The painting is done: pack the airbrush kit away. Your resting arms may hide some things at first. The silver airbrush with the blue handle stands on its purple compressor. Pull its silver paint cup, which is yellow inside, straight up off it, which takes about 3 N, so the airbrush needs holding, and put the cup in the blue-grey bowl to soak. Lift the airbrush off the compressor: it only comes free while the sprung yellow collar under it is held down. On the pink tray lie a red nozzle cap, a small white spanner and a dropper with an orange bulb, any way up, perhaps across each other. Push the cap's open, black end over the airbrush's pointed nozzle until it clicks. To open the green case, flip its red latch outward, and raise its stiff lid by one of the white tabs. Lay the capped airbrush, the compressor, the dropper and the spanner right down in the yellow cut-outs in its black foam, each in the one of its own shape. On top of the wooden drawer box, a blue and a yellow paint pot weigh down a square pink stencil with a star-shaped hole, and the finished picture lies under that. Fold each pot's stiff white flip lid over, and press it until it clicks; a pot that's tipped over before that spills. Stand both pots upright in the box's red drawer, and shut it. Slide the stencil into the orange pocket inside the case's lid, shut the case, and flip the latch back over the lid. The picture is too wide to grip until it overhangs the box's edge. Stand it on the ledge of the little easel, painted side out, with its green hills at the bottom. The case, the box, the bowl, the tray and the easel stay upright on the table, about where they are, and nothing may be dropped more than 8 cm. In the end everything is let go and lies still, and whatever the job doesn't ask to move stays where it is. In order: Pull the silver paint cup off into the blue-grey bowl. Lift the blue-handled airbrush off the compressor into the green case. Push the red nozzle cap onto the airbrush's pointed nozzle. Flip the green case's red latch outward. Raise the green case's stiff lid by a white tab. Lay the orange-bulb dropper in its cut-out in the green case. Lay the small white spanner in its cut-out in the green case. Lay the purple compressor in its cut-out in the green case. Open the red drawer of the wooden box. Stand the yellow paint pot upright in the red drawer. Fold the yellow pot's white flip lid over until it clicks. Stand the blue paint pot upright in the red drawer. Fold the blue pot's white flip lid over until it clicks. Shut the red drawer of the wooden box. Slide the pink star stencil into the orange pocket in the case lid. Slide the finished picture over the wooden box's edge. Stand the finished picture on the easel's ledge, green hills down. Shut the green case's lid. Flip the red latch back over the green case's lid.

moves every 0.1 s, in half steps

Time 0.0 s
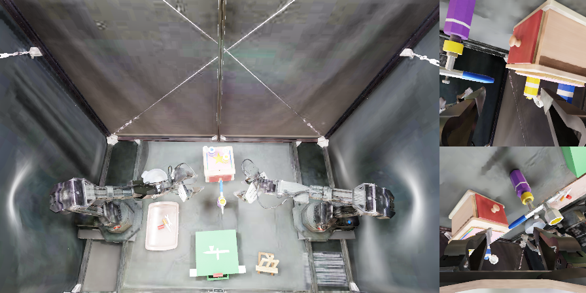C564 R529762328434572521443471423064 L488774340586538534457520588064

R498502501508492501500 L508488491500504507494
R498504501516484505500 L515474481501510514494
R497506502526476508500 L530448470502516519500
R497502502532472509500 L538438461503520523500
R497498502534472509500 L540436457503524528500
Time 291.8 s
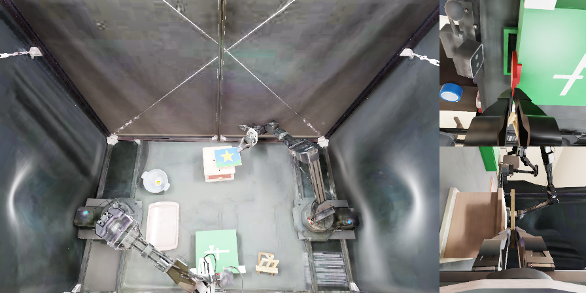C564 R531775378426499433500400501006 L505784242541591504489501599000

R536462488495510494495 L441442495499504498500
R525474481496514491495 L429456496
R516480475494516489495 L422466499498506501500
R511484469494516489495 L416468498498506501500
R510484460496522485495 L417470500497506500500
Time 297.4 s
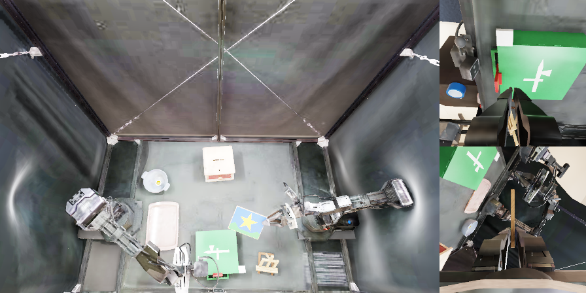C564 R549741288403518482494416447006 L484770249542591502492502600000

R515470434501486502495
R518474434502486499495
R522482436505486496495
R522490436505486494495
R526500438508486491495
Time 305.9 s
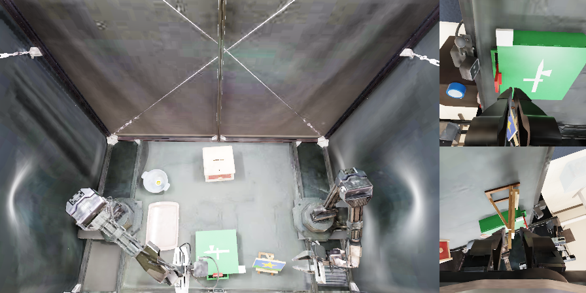C564 R585779253415553493489470405021 L484770249542591502492502600000

hold
hold
hold
hold
hold
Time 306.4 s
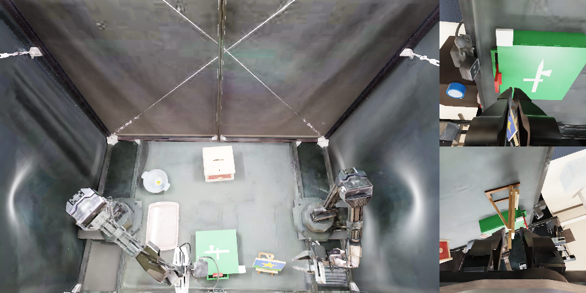C564 R585779253415553493489470405021 L484770249542591502492502600000

done
